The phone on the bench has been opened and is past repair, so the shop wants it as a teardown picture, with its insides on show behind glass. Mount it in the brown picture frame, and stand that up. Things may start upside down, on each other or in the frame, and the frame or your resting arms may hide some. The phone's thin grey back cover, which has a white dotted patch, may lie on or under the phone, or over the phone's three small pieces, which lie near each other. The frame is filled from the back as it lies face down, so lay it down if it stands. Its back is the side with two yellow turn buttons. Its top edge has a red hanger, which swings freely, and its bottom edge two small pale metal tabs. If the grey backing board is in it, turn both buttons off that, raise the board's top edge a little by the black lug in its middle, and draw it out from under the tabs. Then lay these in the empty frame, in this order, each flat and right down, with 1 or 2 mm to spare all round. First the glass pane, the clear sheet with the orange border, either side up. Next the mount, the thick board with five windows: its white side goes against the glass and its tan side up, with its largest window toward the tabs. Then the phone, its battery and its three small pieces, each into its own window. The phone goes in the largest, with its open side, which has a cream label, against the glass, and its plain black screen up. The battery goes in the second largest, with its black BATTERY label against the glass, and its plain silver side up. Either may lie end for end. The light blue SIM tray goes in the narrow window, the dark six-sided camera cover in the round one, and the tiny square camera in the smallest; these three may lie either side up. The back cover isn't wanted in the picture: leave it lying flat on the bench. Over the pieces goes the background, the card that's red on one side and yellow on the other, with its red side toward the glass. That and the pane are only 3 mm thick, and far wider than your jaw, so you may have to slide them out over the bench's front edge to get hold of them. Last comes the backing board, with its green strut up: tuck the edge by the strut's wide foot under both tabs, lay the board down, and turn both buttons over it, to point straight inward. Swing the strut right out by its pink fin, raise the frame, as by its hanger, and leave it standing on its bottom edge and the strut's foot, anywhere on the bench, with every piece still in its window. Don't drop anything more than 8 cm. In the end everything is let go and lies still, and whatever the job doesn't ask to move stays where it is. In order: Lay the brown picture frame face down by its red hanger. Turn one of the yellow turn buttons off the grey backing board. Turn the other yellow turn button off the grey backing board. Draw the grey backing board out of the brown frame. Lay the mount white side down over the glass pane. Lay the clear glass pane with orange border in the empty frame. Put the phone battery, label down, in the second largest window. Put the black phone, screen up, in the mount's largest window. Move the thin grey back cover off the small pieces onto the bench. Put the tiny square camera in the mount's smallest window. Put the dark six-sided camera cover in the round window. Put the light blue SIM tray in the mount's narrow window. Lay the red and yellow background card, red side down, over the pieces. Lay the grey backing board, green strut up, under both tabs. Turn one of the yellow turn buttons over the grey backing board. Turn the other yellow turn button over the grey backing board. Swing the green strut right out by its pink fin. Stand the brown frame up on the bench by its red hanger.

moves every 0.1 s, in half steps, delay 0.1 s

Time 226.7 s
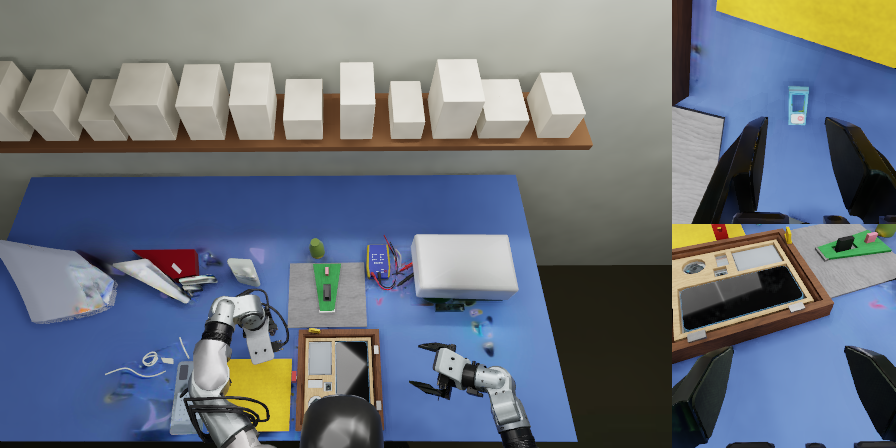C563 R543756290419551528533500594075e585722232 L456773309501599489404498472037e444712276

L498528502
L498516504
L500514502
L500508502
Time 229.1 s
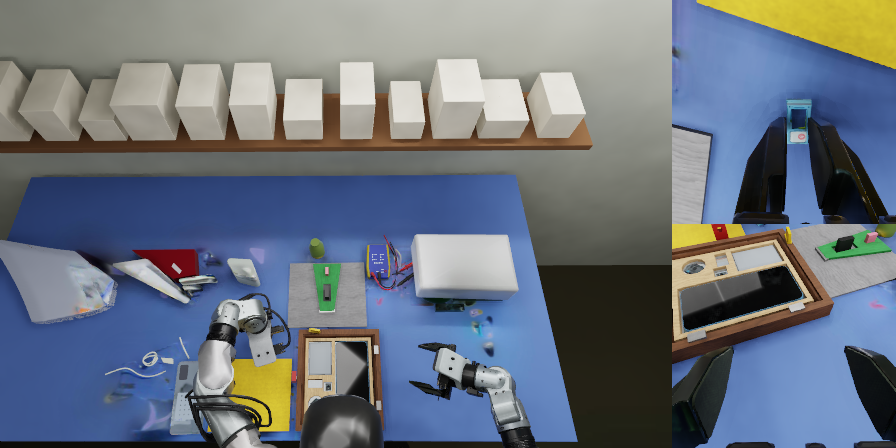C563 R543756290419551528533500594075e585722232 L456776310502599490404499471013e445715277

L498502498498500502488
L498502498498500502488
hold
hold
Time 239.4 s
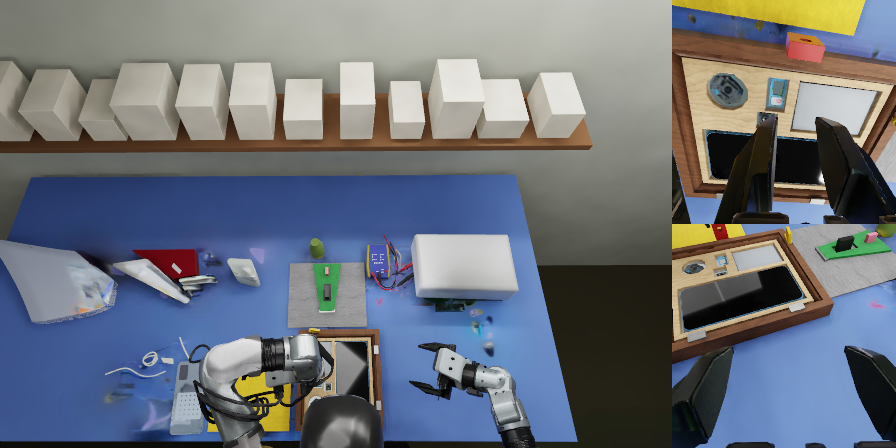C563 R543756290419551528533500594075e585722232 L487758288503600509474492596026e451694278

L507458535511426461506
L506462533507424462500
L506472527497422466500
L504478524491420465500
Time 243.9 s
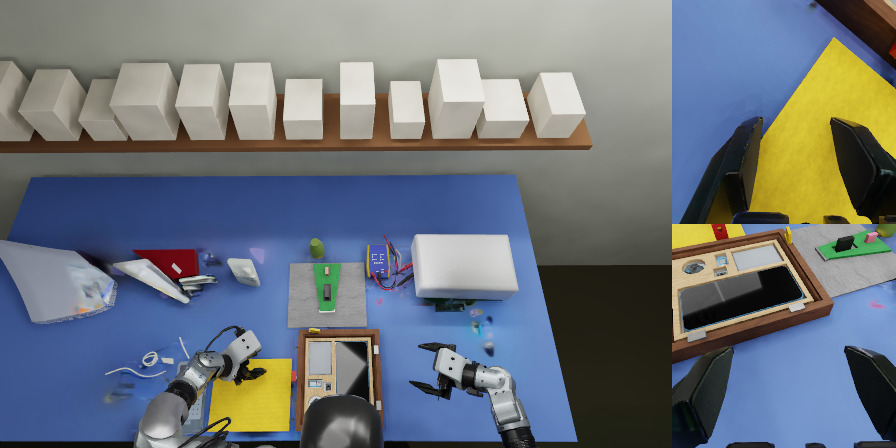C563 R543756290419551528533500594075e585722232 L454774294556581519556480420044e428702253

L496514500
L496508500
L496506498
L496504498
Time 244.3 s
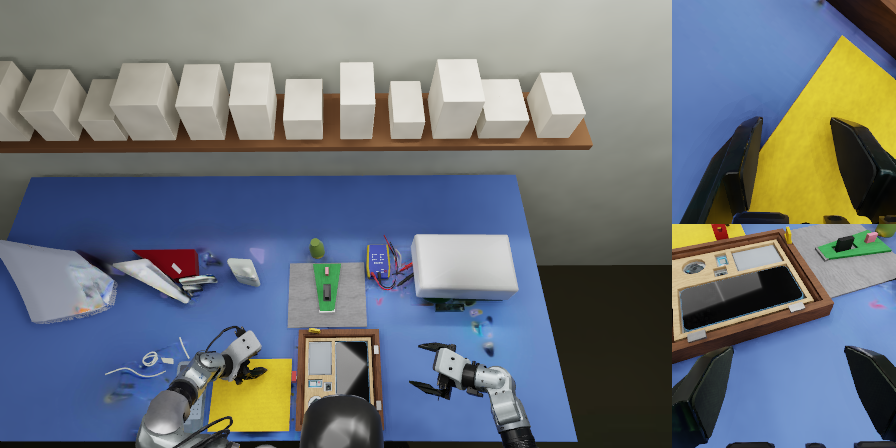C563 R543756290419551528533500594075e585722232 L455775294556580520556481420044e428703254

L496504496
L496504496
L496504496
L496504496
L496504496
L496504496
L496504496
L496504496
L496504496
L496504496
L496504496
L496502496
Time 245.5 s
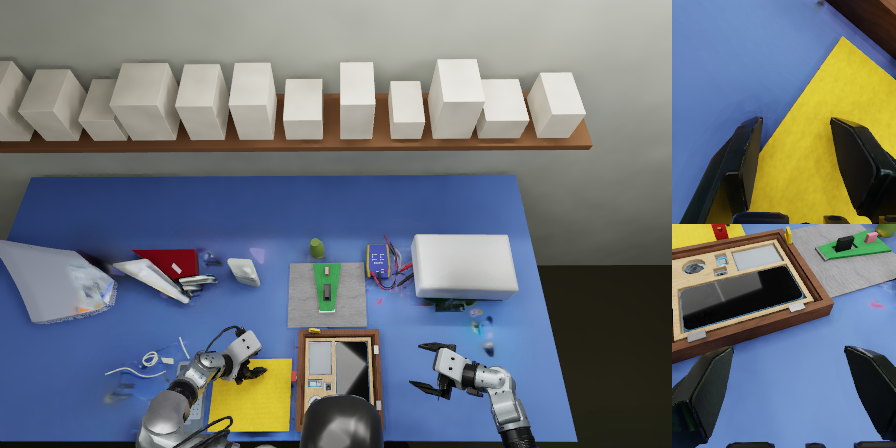C563 R543756290419551528533500594075e585722232 L455775295556580520556481420044e428703254

L498502496
L498502498
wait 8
L498504498
L498508498
L498506498
L500506498
L500506498
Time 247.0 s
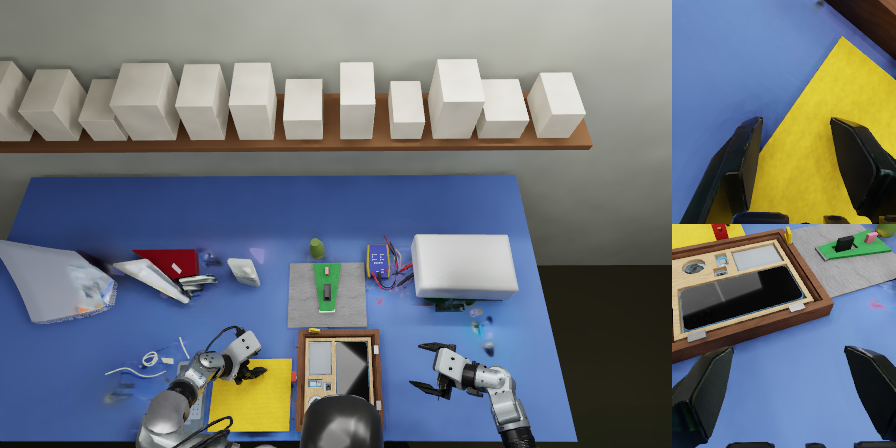C563 R543756290419551528533500594075e585722232 L455775295557580520556481419044e428703254

L500506498
L500506498
L500506498
L500506498
L500506498
L500506498
L500506498
L500506498
L500506498
L500506498
L500506498
L500506498
L499504484
L500502468
L502502454
L502502452
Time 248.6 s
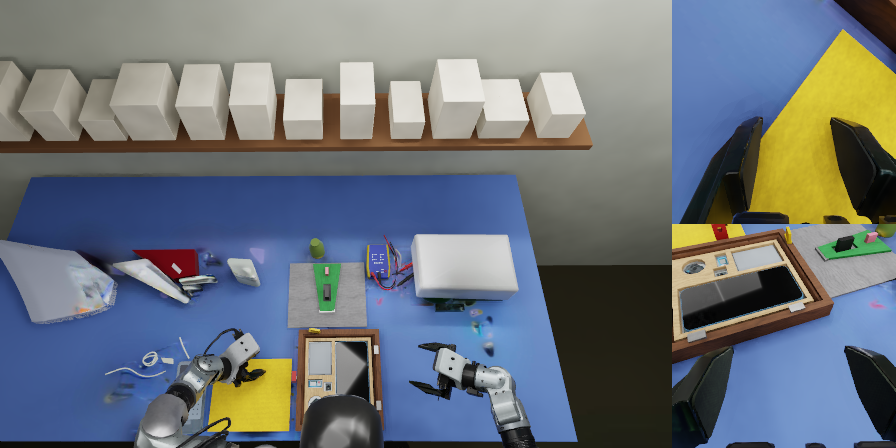C563 R543756290419551528533500594075e585722232 L453775292555581523559482421044e427702252

L508502452
L508502452
L508502450
L510502451
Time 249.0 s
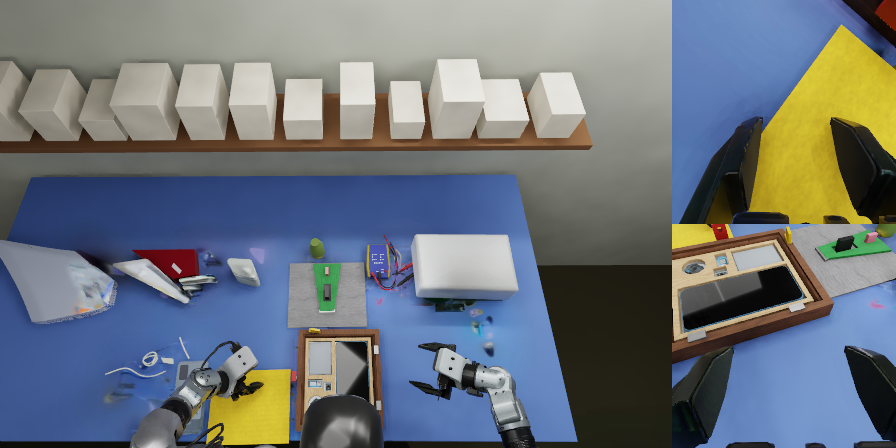C563 R543756290419551528533500594075e585722232 L453775285554581523559483421044e426701246

L509502467
L510502481
L508482495
L508460503
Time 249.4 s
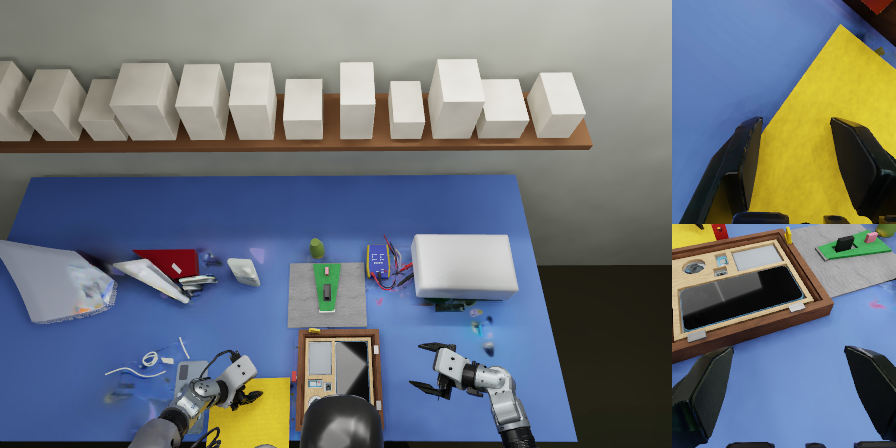C563 R543756290419551528533500594075e585722232 L453775281554581522558482421044e426700243

L508464505
L513474513506504496500
L511488509506504496500
L511488511506504496500
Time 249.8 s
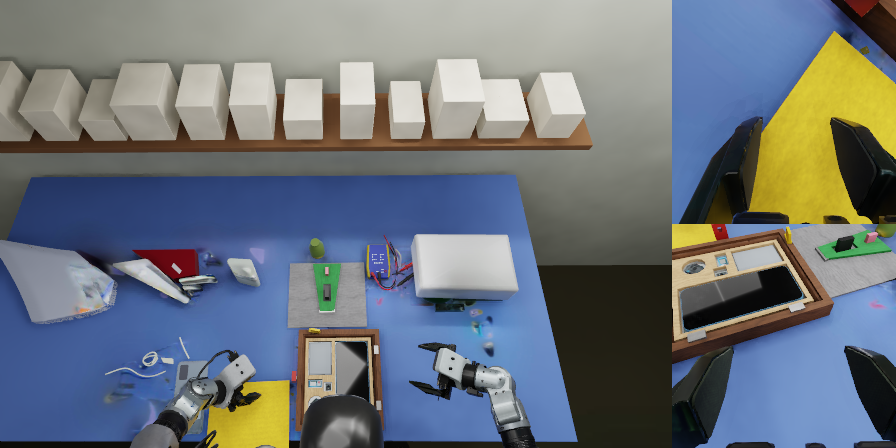C563 R543756290419551528533500594075e585722232 L453772280554582519559480422044e426699241

L509488511506502496500
L509490511506502496500
L511488513508504495500
L511488513508504495500
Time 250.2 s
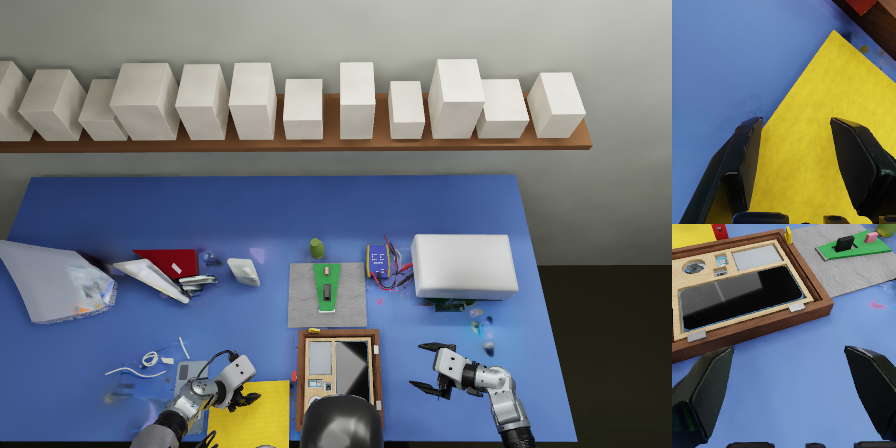C563 R543756290419551528533500594075e585722232 L452772280553583519559480422044e426699240

L511488513508504495500
L511490509506504496500
L509490509506504496500
L509492509506504496500
L507490511506502496500
L490474505506502496500
L470458498506502496500
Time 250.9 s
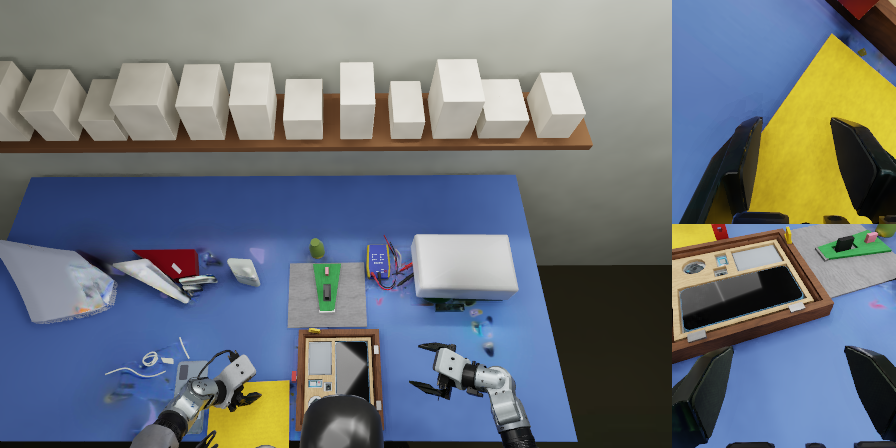C563 R543756290419551528533500594075e585722232 L452771279554582519559479422044e426698239

L454446496508504497500
L452446494508506499500
L472462502508506499500
L489476507508506499500
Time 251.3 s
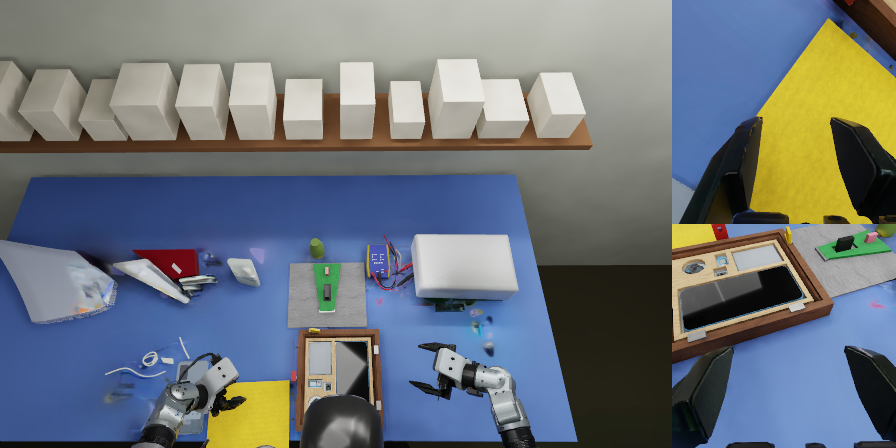C563 R543756290419551528533500594075e585722232 L444764277554582520560479423044e427697233

L505486512506506498500
L505488512508506499500
L505490512508504499500
L507490511508504497500
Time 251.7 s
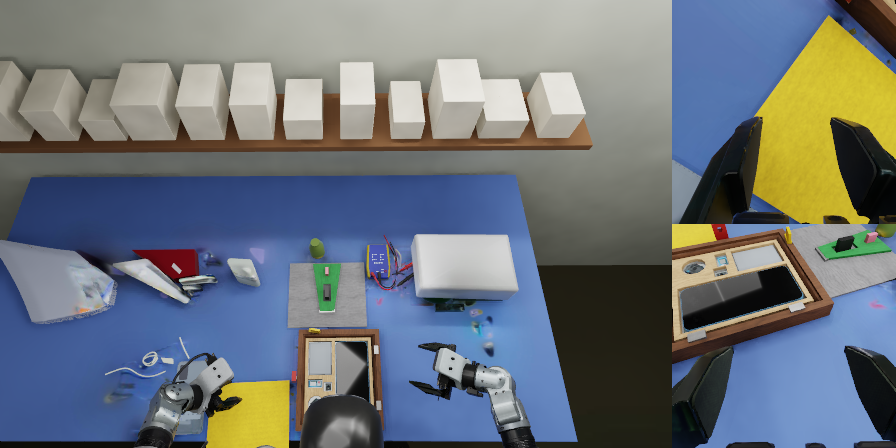C563 R543756290419551528533500594075e585722232 L443764277555582519559479422044e427697232

L507490511506504498500
L505490510506504498500
L505490510506504498500
L507490511508504497500
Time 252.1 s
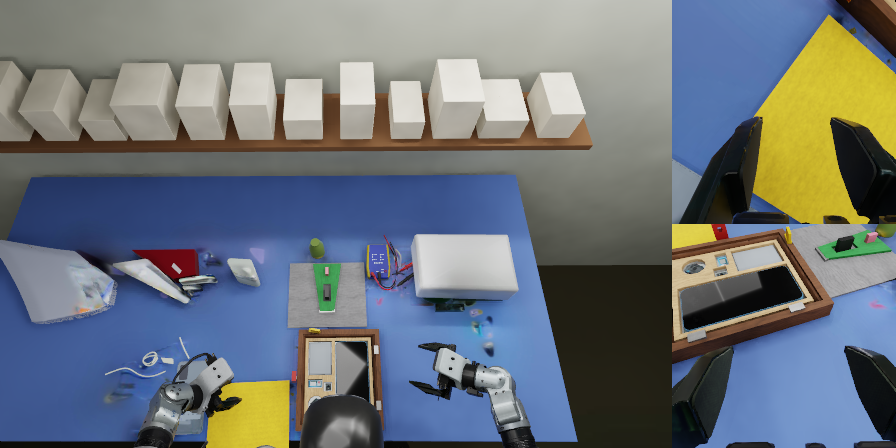C563 R543756290419551528533500594075e585722232 L443764277555582519559478422044e427697232

L507490513508504499500
L507490513508504499500
L505492510506504498500
L507490511506504498500
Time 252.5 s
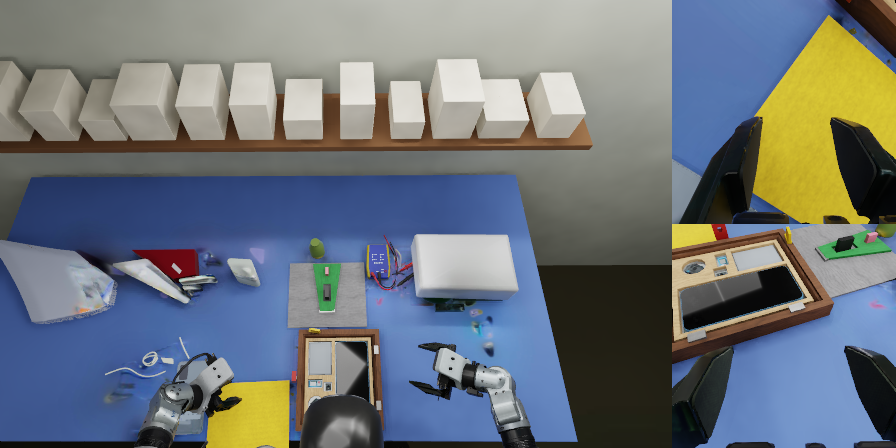C563 R543756290419551528533500594075e585722232 L443764277554582519559479422044e427697232

L507490511508504499500
L507490511508506499500e500500502
L507490513508506499500e500500502
L507490513506508500500e500498506
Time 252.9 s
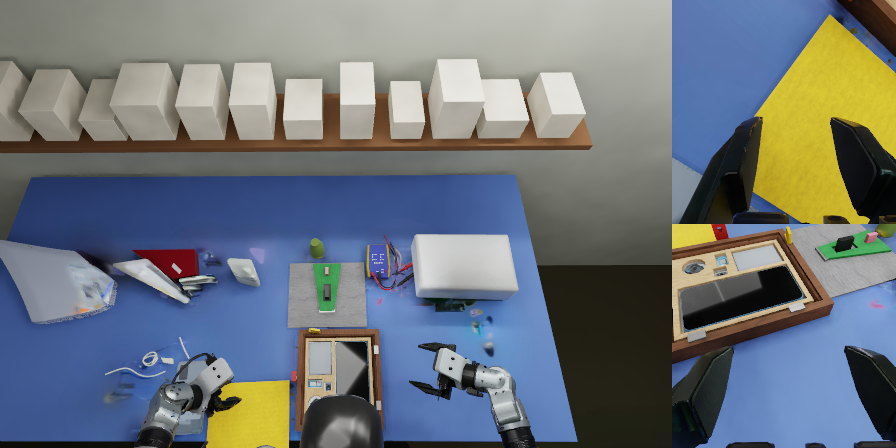C563 R543756290419551528533500594075e585722232 L443764277554582519559479422044e427697232

L509488513506512500500e499496510
L509488513504514502500e499496512
L511486517506518502500e499496514
L511486519506518504500e499496516
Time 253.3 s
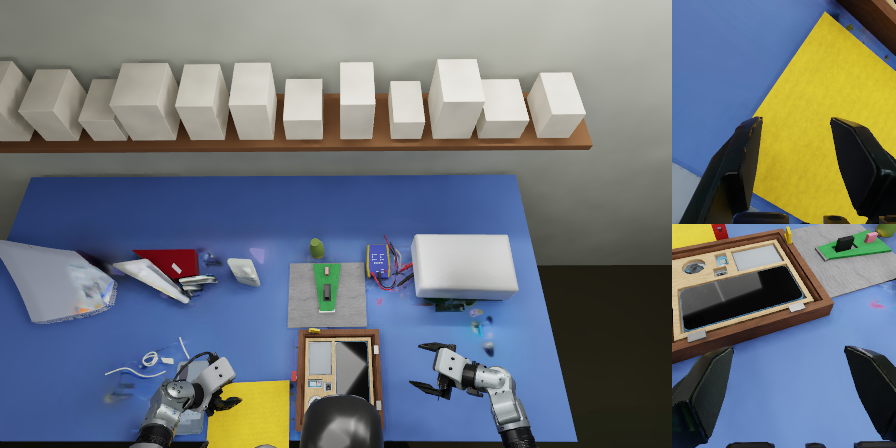C563 R543756290419551528533500594075e585722232 L444764277554583515555479419044e427696234

L511488517504520504500e499496518
L515488519506522504500e498496520
L519488519506524502500e498498522
L521488520506524502500e498500522
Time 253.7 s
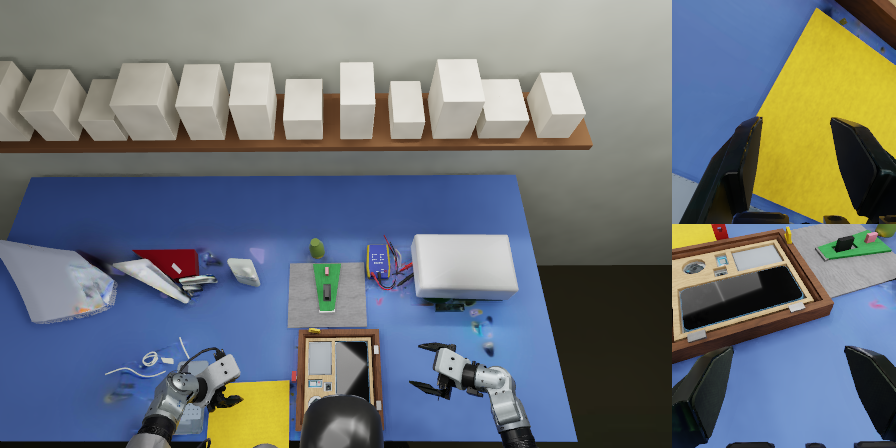C563 R543756290419551528533500594075e585722232 L445764277552585507548478415044e427696237

L524488522506526500500e498504524
L526490522504526498500e498506524
L531492520504526496500e498508524
L533492519504526494500e498510522
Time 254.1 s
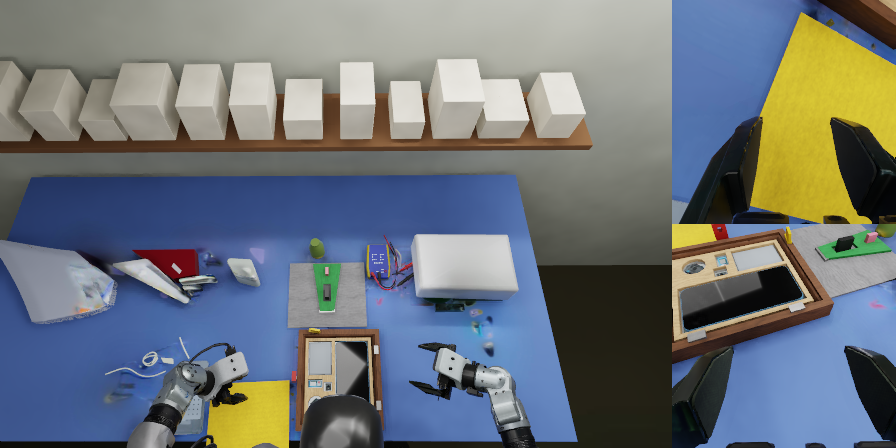C563 R543756290419551528533500594075e585722232 L449765279553585498536475410044e426697241

L535494515504524494500e498512520
L535494513505522492500e499516518
L535496509505520490500e497520514
L538496507505520486500e497524510
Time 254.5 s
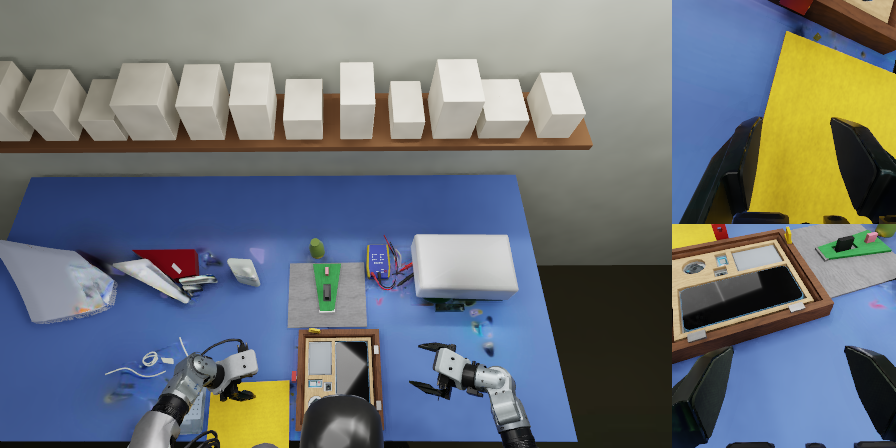C563 R543756290419551528533500594075e585722232 L454766279555583490525472407044e426700245

L539492511507518485500e496530506
L539484521511516485500e494534500
L536476531517512483500e494534494
L529470538521508484500e495532490
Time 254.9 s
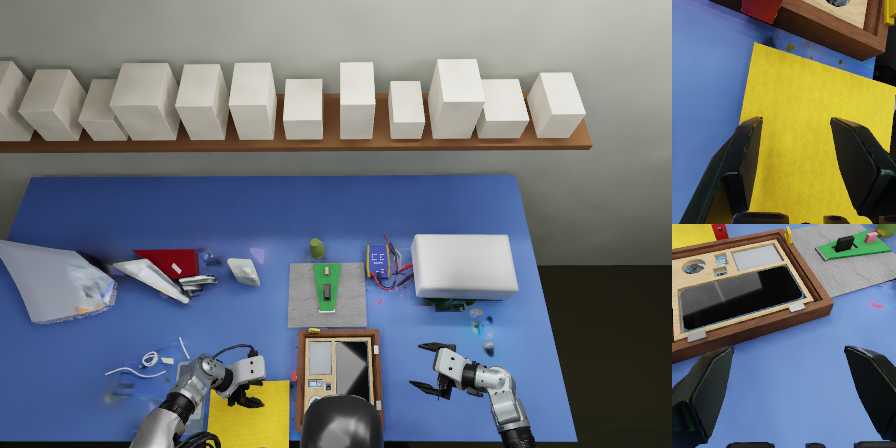C563 R543756290419551528533500594075e585722232 L459769275561577482517465408044e425705245

L521468538521504484500e495526488
L514472529519500485500e495524484
L506476521517496487500e496522478
L498474520515494489500e496520474
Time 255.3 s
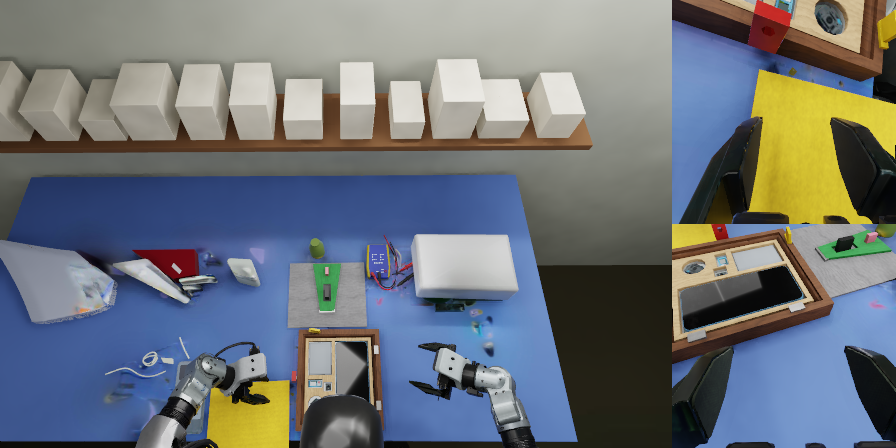C563 R543756290419551528533500594075e585722232 L461767277567573487517467407044e425711242

L490472521517492491500e498518472
L483472519517490493500e498514470
L473474512514486495500e499510464
L469472514516486499500e499506464
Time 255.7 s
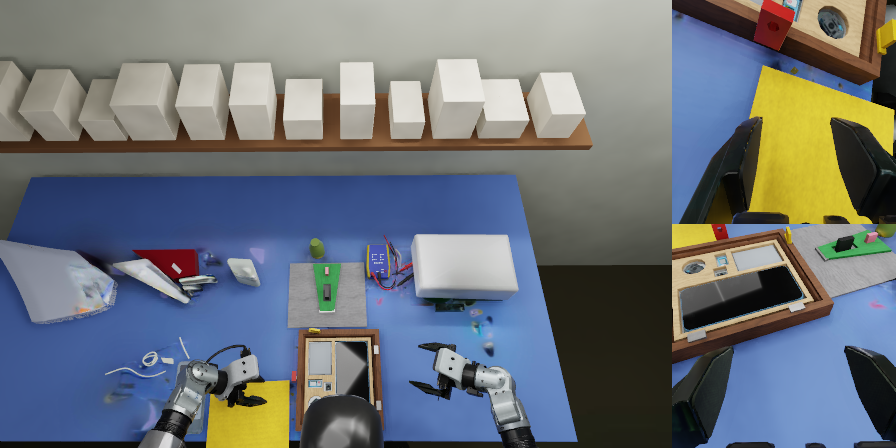C563 R543756290419551528533500594075e585722232 L458766277571570494524468408044e424714236

L463472511514484501500e501504464
L457472509514484503500e501500464
L454472504514484505500e503496462
L450472502513484509500e503492464
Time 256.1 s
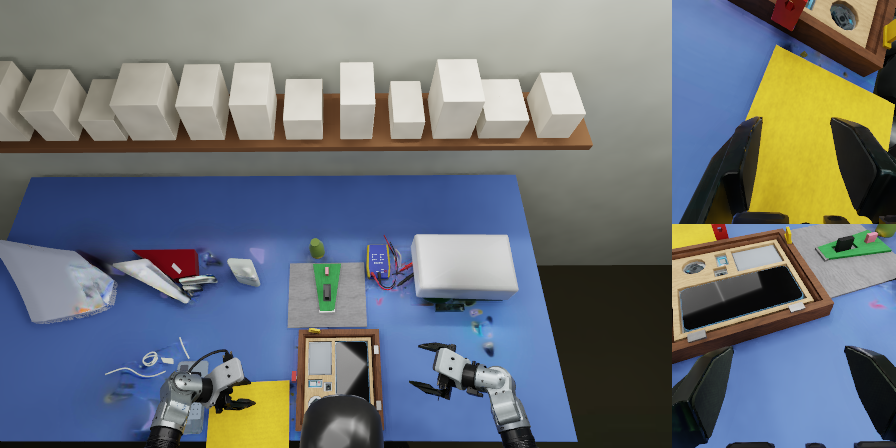C563 R543756290419551528533500594075e585722232 L450764275570571505537470412044e424714229

L450472500513484511500e505490464
L452472498511486511500e505488466
L454470496511488511500e504488470
L456470495509488511500e506486472
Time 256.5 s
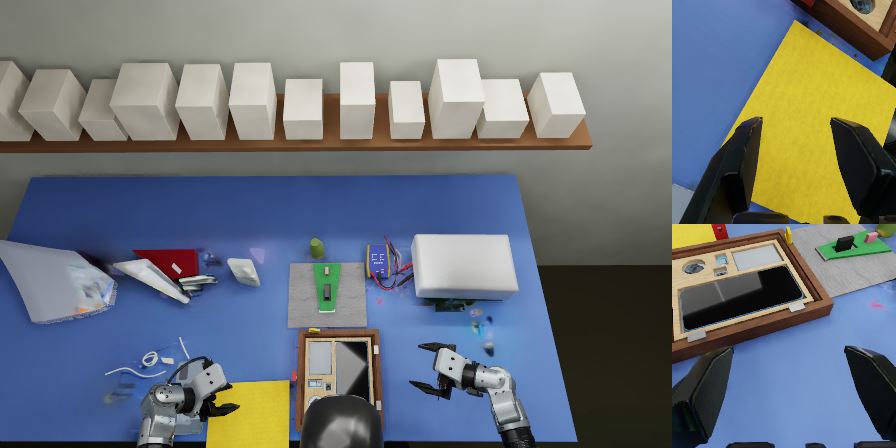C563 R543756290419551528533500594075e585722232 L442761273565575513548474416044e425713223

L458472495509490513500e506486474
L462474495509492513500e506488480
L468476498507494511500e505488482
L476478498507496509500e503490486
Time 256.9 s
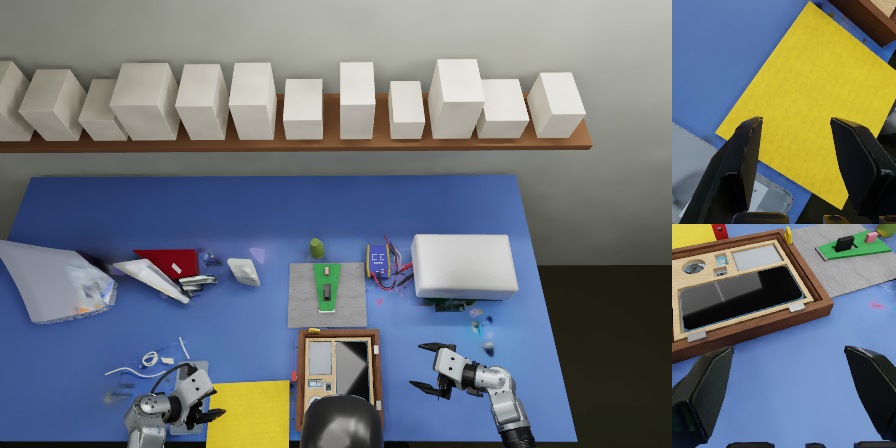C563 R543756290419551528533500594075e585722232 L435759270559579519556477421044e426711219

L482480501508498507500e503492490
L488484501508500505500e503494492
L494488504506504504500e500496498
L498490506506504502500
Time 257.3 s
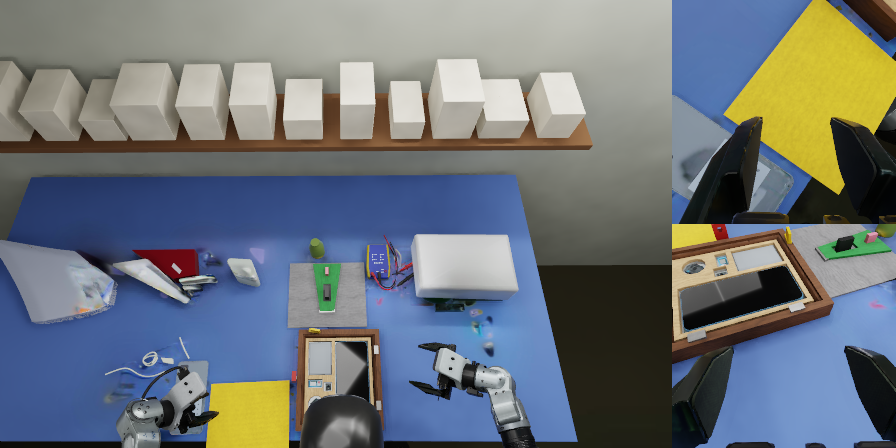C563 R543756290419551528533500594075e585722232 L433757269556580521559479422044e427710218

L500492506506504502500
L502492506506504502500
L502492506506504502500
L500492506506504502500
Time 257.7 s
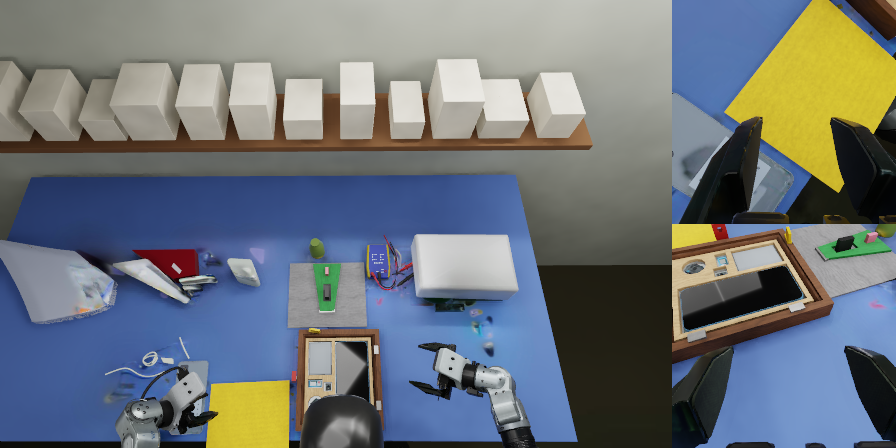C563 R543756290419551528533500594075e585722232 L433757269556580521560479423044e427710218

L500492506506504502500
L500492506506506502500
L500492506506506500500
L502492506506504500500
L504492506506506500500
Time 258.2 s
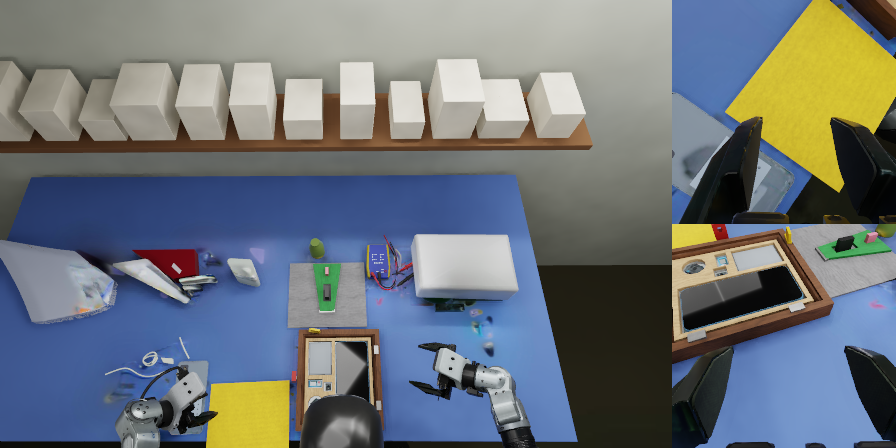C563 R543756290419551528533500594075e585722232 L432757269556580521559479422044e427710218

L504492504506506502500
L502492504506504502500
L502492504506504502500
L502492506506504502500
L502492506506506502500
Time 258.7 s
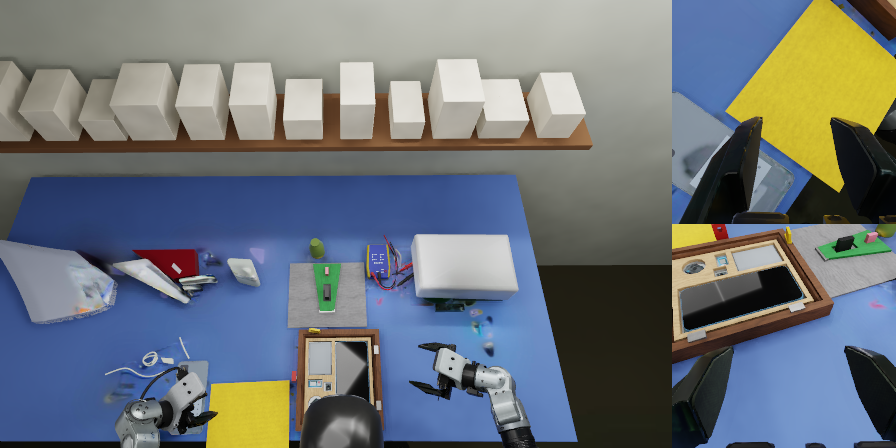C563 R543756290419551528533500594075e585722232 L432757269556580521560479423044e427710216

L485496487510488527488
L468498467516470551488
L459498455523466572489
L459494463526472580495
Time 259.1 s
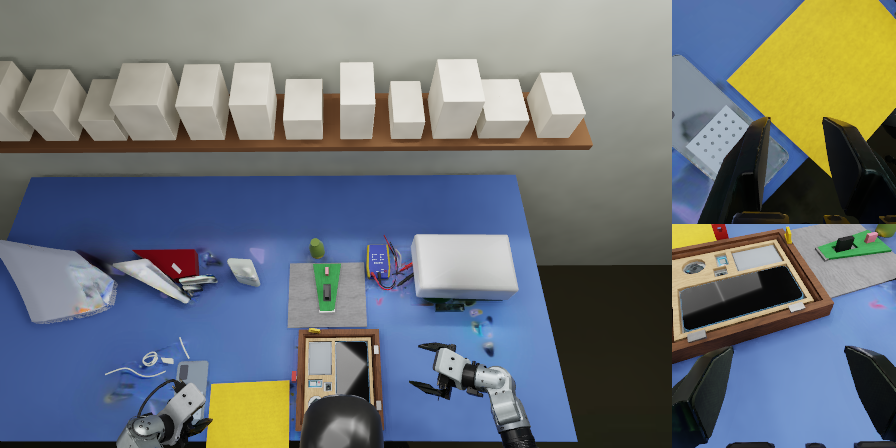C563 R543756290419551528533500594075e585722232 L428759262533589532575496434031e433709207

L461498461525480586500
L463502459523484588500
L475508458521496590500
L485512459521504590500
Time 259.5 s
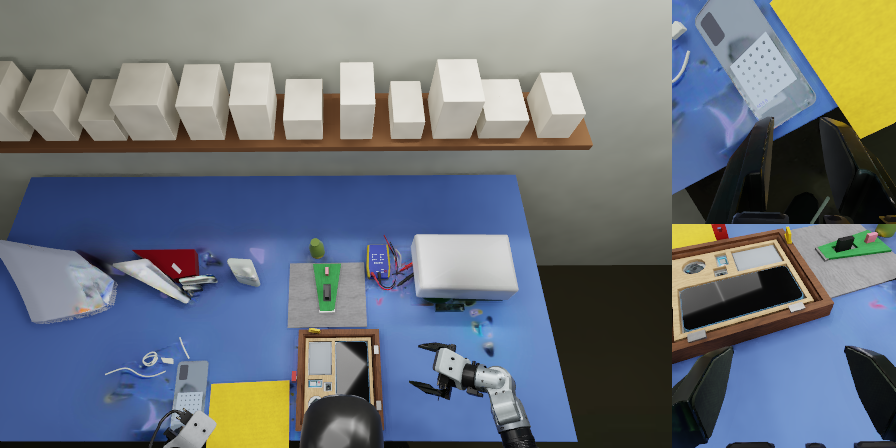C563 R543756290419551528533500594075e585722232 L420761252479588544575543450029e447707193

L505516462525520586500
L521522467528530582500
L548532470535542571500
L569540469539550563500
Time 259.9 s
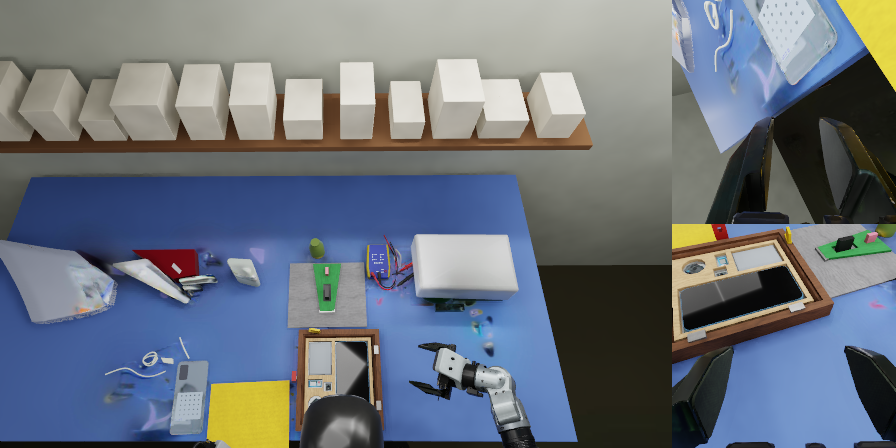C563 R543756290419551528533500594075e585722232 L419764244443558558537581455029e460709188

L594546475549558546500
L608550476556562532500
L610548478563558515500
L604544476566552501500
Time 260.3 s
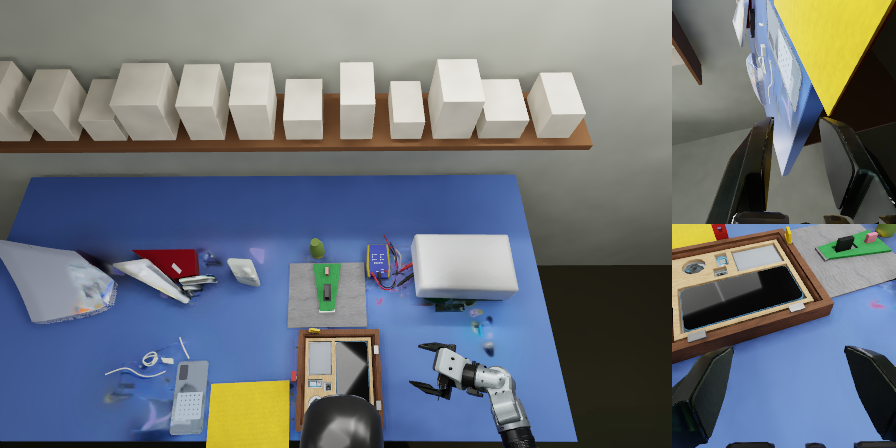C563 R543756290419551528533500594075e585722232 L433772242457518589501598481029e464720189

L574530478541532493500
L542518475515516493500
L519504481500504494500
L513502491500502494500
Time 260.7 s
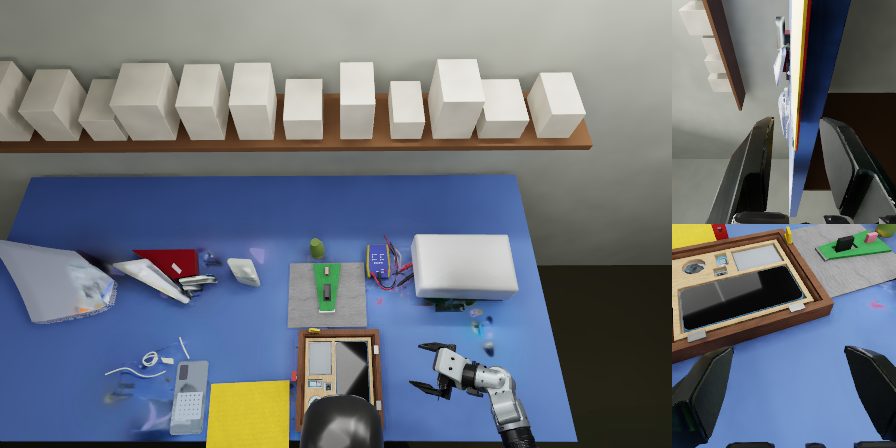C563 R543756290419551528533500594075e585722232 L441776240470501595499600498029e462730193

L508500495500500494500
L508500495500500494500
L508500495498500494500
L508498497498502494500
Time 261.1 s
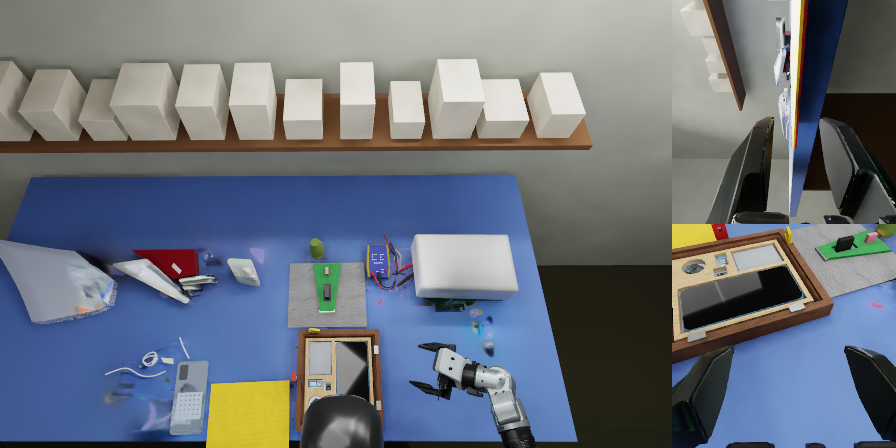C563 R543756290419551528533500594075e585722232 L442777240470501595499600499029e462730193

L508498497498502494500
L506498494500502494500
L507500492498502494500
L507500492498502494500
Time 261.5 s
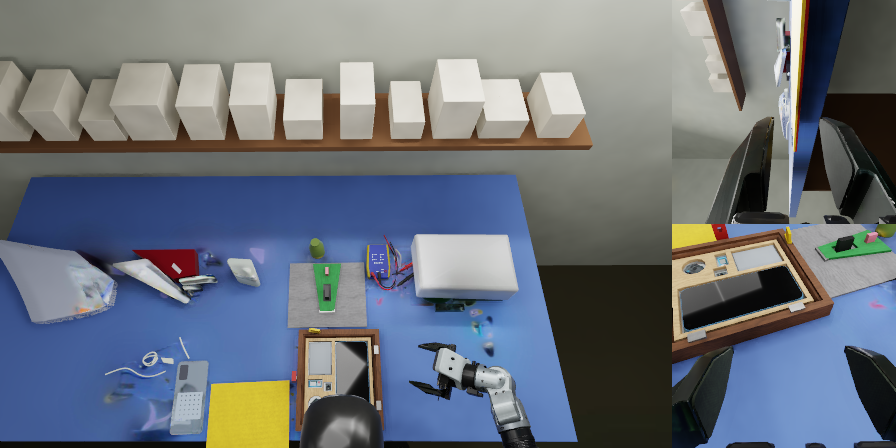C563 R543756290419551528533500594075e585722232 L442777240470501595499600499029e462730193

L506500494498502494500
L506500494498502494500
L506500494498502494500
L506500496
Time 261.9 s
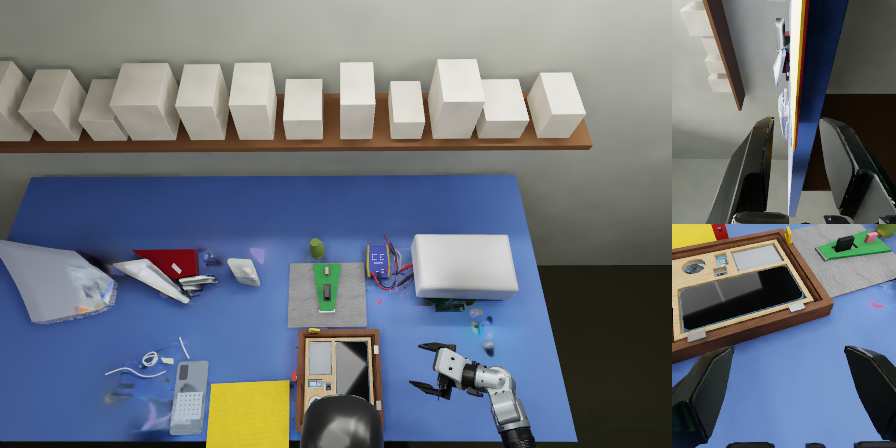C563 R543756290419551528533500594075e585722232 L442777239470502596500600498029e462730193

L504498498
hold
hold
hold
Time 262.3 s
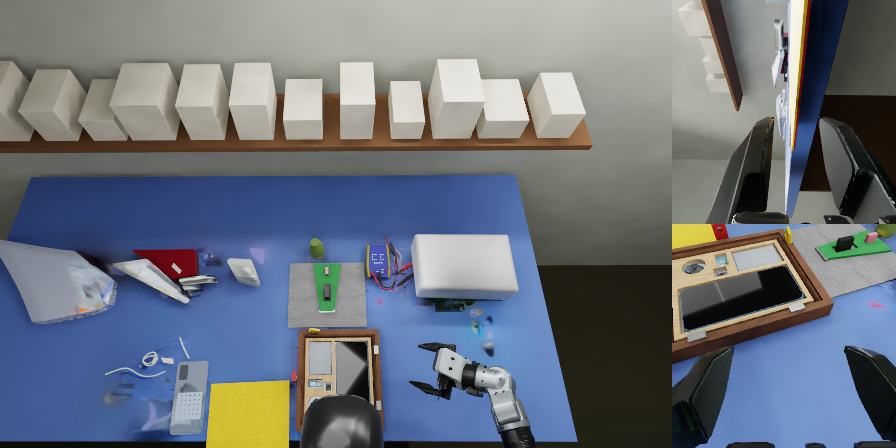C563 R543756290419551528533500594075e585722232 L442776239471502596501600498029e462730193

hold
L501500518
L499502536
L496502550
L496500556
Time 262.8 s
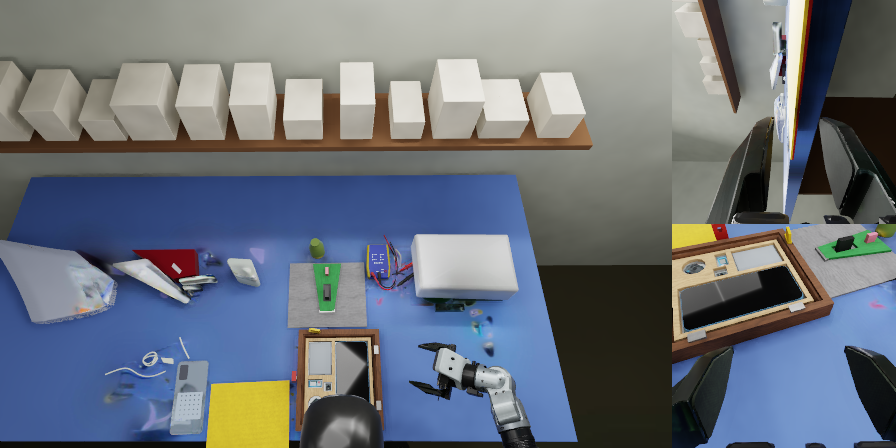C563 R543756290419551528533500594075e585722232 L443777244472503596502600497029e462730193

L495498538
L494498520
L494498506502496500472
L494498504504496500472
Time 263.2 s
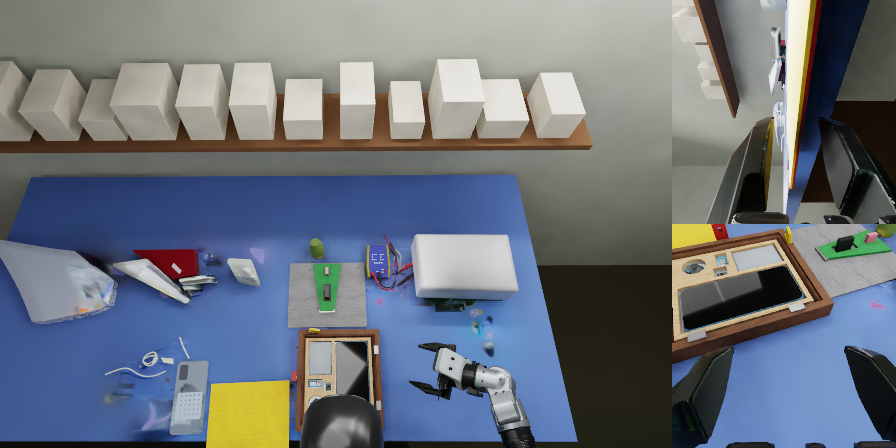C563 R543756290419551528533500594075e585722232 L443777248472503596502600497015e462731193

L496498504502496500485
L496504502
L496504502
L496504500
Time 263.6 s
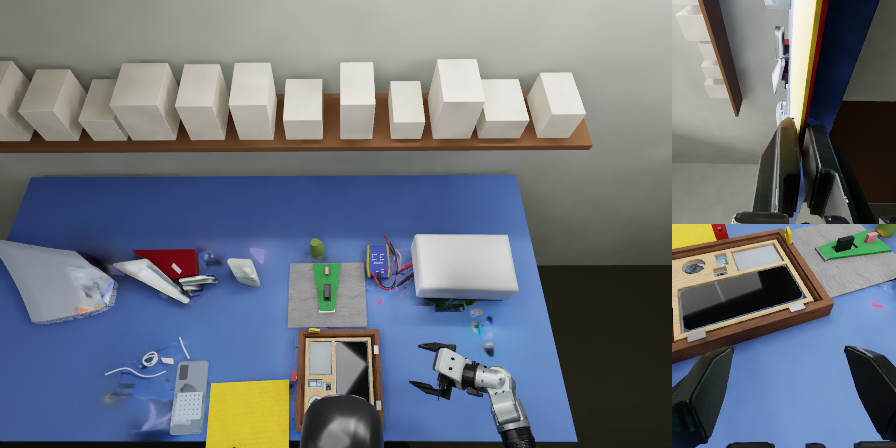C563 R543756290419551528533500594075e585722232 L443776249471502596502600499003e462731194

L496502500
L496504500
L496504500
L496504500
L496504500
L496504500
L496502500
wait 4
L500472498
L500442496
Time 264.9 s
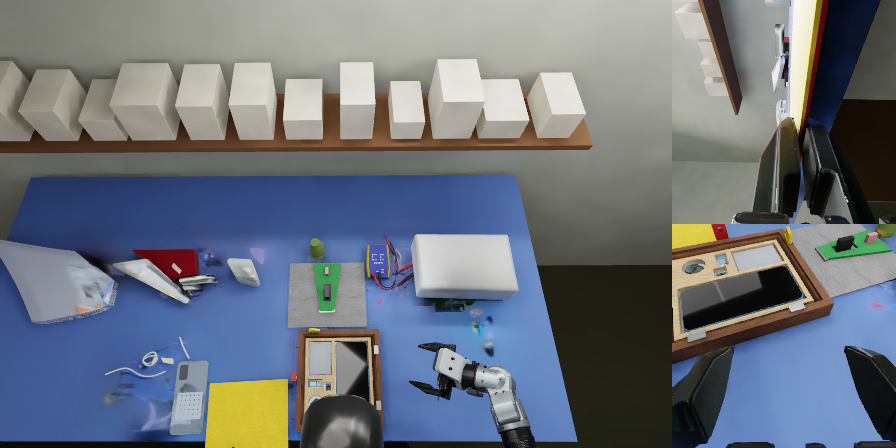C563 R543756290419551528533500594075e585722232 L442776248470503596502600498003e462729192

L502422500
L505412512510504501498
L516422525508514503498
L526434532506526504498
